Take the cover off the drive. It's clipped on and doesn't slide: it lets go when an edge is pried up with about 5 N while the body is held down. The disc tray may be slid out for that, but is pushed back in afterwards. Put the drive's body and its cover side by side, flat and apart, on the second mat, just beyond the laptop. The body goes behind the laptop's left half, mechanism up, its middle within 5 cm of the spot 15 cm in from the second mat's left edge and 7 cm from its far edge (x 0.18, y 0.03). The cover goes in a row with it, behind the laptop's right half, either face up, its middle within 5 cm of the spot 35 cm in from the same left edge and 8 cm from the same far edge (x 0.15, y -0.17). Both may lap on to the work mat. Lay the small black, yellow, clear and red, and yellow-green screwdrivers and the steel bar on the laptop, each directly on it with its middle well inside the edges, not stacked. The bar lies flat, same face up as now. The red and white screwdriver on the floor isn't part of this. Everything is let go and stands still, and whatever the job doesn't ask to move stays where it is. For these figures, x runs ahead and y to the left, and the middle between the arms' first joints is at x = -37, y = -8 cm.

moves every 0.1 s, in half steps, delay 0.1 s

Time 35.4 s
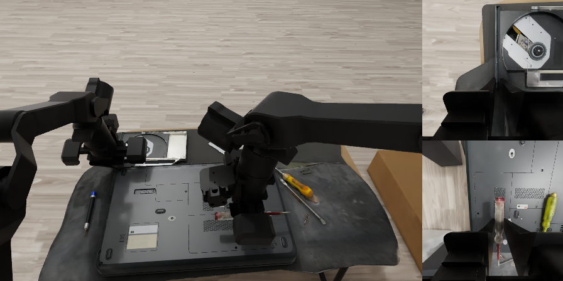C544 R513631329486599498492501600012 L440646375499596526600499506004

R496530499
R498512501501500502516
R498504501501500502516
R499502498500500500515
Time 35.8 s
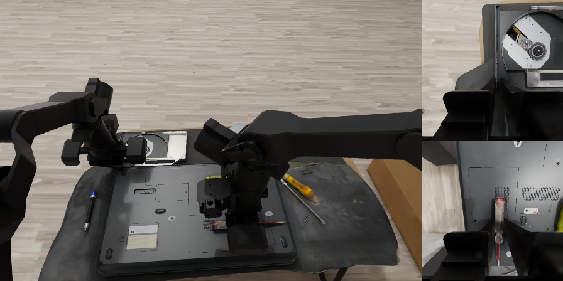C544 R512637329486599499494500600021 L440646375500596526600499506004

hold
hold
hold
hold
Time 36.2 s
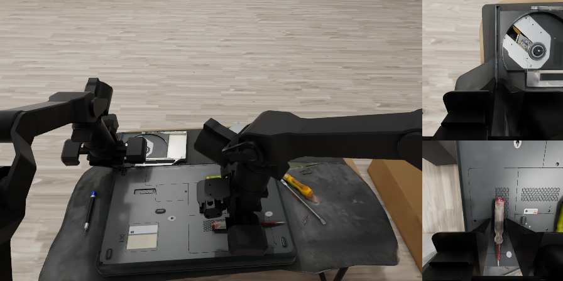C544 R512637328486599499493500600027 L440646375500596526600498506004

R504468501 L501498502500500500514
R507434502 L501498502500500500509
R543436533497528503500 L500498500501500502508
R582462559493556506500
R611492584492576509500 L502488499500500500521
